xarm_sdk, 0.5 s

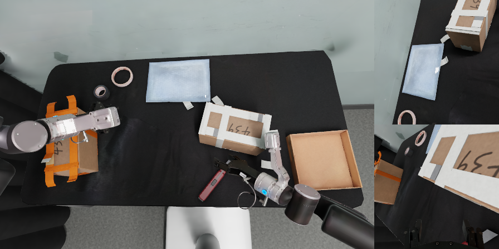R 391 -61 126, 52 70 -49, 25 -67 -70, 67. L 503 270 250, 47 -42 -78, -88 -21 -42, 26. Camera 288 -4 863, 28 9 -96, 2 -100 -8
right.set_servo_cartesian([391.1, -61.4, 125.8, -124.9, -31.5, -16.2])
right.set_gripper_position(809)
left.set_servo_cartesian([503.4, 270.4, 249.6, -151.6, -28.2, -90.7])
left.set_gripper_position(318)

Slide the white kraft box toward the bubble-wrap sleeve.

right.set_servo_cartesian([430.0, -48.6, 71.8, -141.1, -17.8, -27.4])
right.set_gripper_position(846)
left.set_servo_cartesian([489.6, 427.9, 248.0, -148.3, -23.3, -93.8])
left.set_gripper_position(629)
